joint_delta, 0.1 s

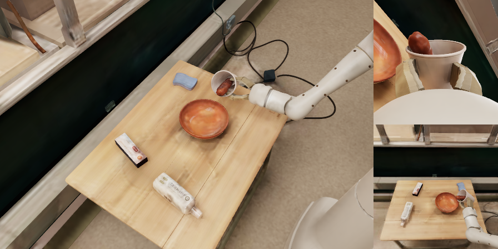R joints -39 61 54 109 -3 -60 -93, 600 -244 157, 100 0 -6, 4 -59 81, 87. Camera 278 620 1045, 32 -53 -78, -85 -52 0

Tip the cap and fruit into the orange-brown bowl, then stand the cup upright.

R502502497501500490491460
